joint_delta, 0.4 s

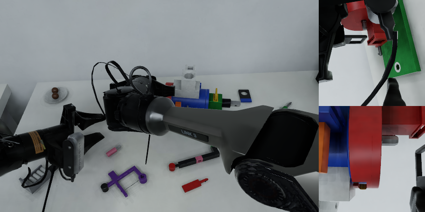R joints 55 142 -117 -68 57 -84, 481 70 120, 86 -14 -50, 16 99 0, 4. L joints 11 115 -39 69 -62 63, 380 185 78, 60 -71 -36, -32 20 -93, 43. Camera -12 20 547, 69 4 -72, 0 -100 -5

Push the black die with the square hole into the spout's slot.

R498505501497497507496 L500500500500500500501
